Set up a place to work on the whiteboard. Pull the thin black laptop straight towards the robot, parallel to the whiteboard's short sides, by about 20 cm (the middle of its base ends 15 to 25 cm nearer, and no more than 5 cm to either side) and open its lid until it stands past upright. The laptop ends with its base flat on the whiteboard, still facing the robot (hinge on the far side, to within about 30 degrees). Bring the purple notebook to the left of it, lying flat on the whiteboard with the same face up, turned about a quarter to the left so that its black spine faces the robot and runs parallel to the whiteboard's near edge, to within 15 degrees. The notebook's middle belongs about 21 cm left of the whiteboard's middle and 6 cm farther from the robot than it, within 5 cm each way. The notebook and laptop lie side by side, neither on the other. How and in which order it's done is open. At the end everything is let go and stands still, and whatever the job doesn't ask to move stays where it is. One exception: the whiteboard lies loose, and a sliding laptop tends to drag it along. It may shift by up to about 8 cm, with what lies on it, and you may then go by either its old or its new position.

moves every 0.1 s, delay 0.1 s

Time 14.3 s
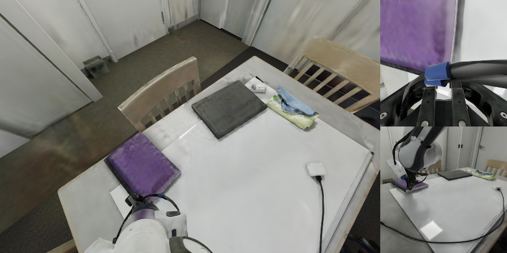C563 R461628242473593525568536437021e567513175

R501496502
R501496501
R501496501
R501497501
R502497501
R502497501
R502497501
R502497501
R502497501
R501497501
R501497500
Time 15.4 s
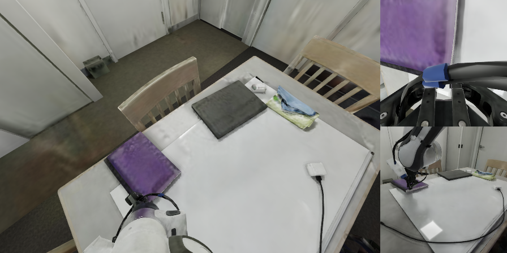C563 R462628242474593525568536436021e567514175

R501497500
R501498499
R501498499
R501498499
R501498499
R501498499
R501498499
R501498499
R501498499
R501505499
R501512499
R501515500
R501518500
R499519500
R498518500
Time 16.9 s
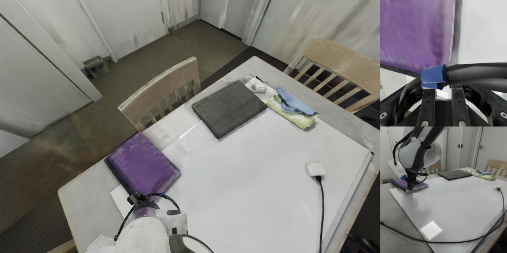C563 R463631242475594524569535436021e567514175

R496518501
R494517502
R493517502
R493517503501500503500
R494518502500500503500
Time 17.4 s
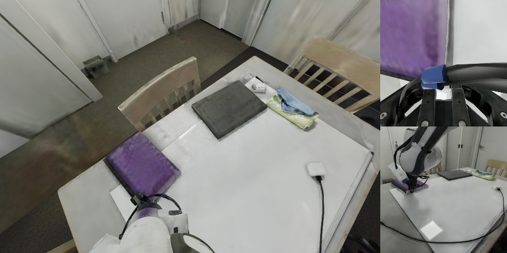C563 R463634241477594524569534436021e566516175

R495520501500500503500
R498520499501499503500
R500520496501499503500
R503520494500499503500
R506520492
R509520489
R512519487
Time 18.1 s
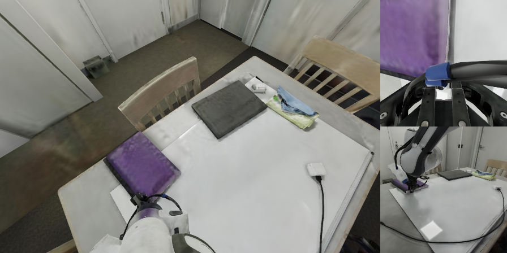C563 R463634242475593525568536436021e566516175

R514519484
R517519482
R519519480
R521519478
R523519476
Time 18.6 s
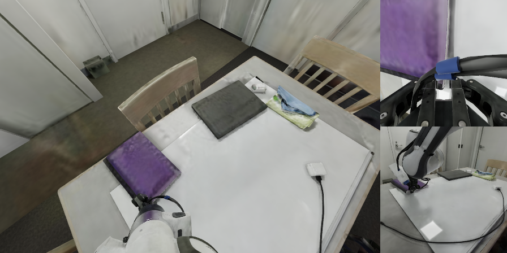C563 R464634241472592526568538437021e567515174

R524519476498500498500
R524519476498500498500
R525519476498500498500
R525519476497500498500
R526519476497500497500
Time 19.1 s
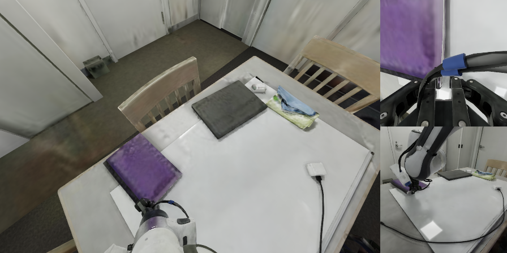C563 R466634238472592527568539437021e567512173

R526519476497500497500
R526519476497500497500
R526519476497500498500
R526519476498501498500
R526519476498501498500
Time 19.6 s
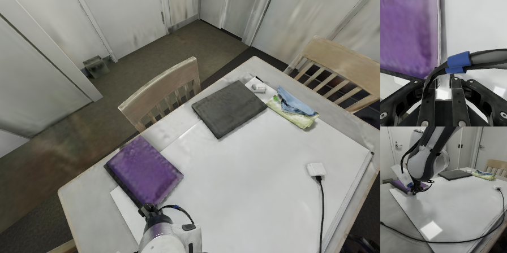C563 R469634235472592526568539437021e568509171

R526519476497501497500
R525511478497500497500
R500500500500500500500
R500500500
R498500501
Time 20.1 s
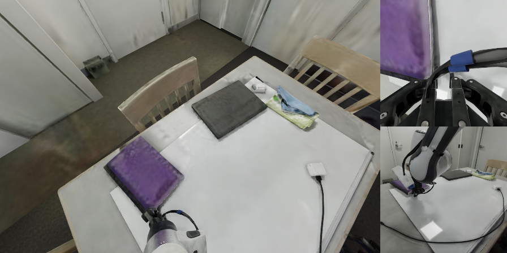C563 R471634232472593526568538437021e569508170

hold
hold
R498484501500500500483
R497466502500500500483
R484464506503497501482
R472468508506493502491
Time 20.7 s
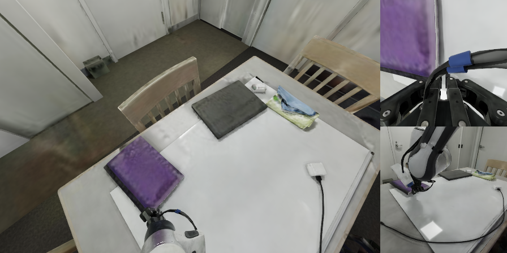C563 R469629234471592527567539437003e569507169

R471480508507492502500
R466494511509490502500
R461503516511489502500
R456508519512488502500
R451511521513487503500
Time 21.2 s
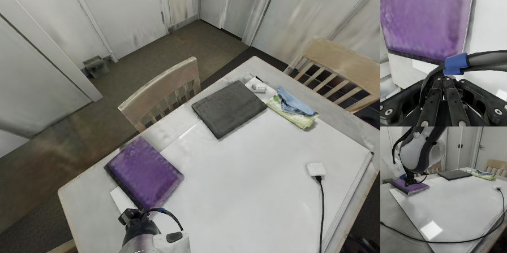C563 R458622236466589531571546446000e568509169

R448511521514486503500
R449510521514487504500
R459509518511489503500
R463509517510490503500
R467507516509491503500
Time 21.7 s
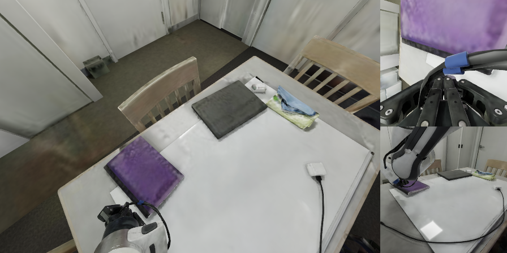C563 R444624240460584537574554460000e563522170

R470506515508491503500
R474506514507492502500
R478506513506493502500
R481505512506493501500
R483505510505494501500
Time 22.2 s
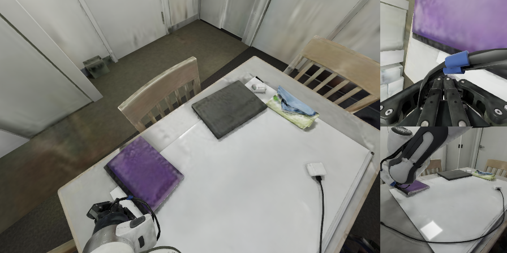C563 R436624243455580540575558467000e562531173

R485505510505494501500
R486505509505494501500
R487506509505495500500
R490506508504495500500
R493505507503496500500
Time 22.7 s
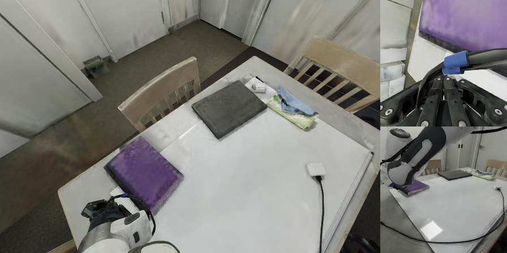C563 R432624244453578541575560471000e562536174

R495505506503496500500
R497505506503497499500
R498504506502497499500
R498504505502497499500
R498504505502497499500
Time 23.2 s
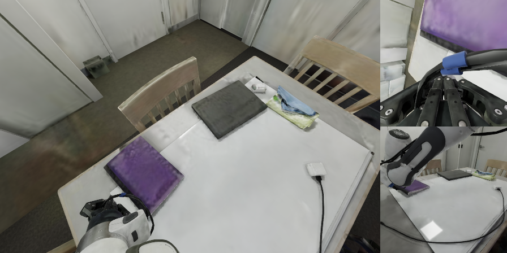C563 R431624244453578541575560472000e562537175

R498505505502497499500
R499505505502497499500
R499505505502497500500
R499505505502497500500
R499505505502497500500
R499505505502497500500
R499505505502497500500
R499505505502497500500
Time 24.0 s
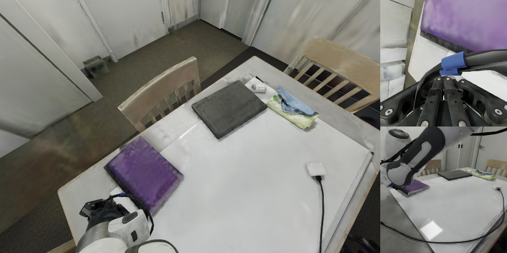C563 R432624244453578541575560472000e562538175

R498504505502497500500
R497502503502498500500
R496501501
R496499499
R497499499
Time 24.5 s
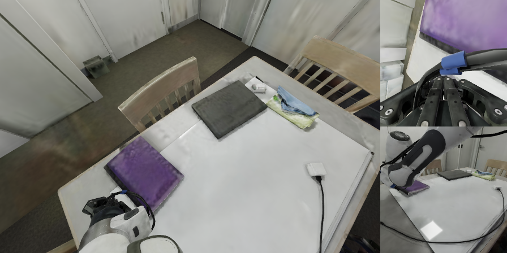C563 R431625246453578541576560474000e562539176

R498499499
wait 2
R499508499
R499517499
R499522499
R499524500499500500500
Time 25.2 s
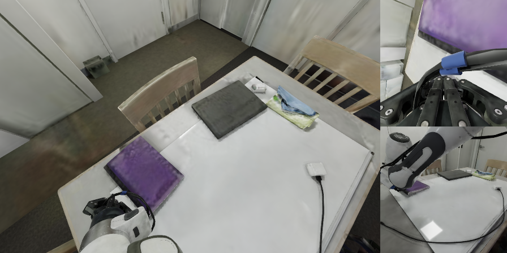C563 R432629245453578541577559475000e562542176

R498520501
R497516501
R499510503
R501506505
R504502507
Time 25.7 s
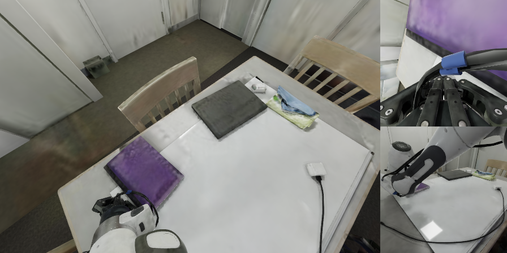C563 R432635246453578541577559475000e562547178

R506500509
R509500512498502501500
R511500514497503500500
R514501517496503499500
R517501519496504499500
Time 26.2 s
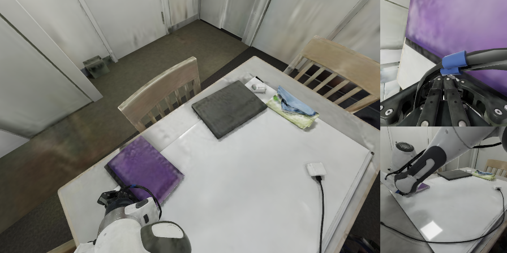C563 R434635251454578542576559473000e563548180

R521501523495504497500
R524501526495504496500
R527501527494505495500
R528501526494505495500
R528501524493505495500
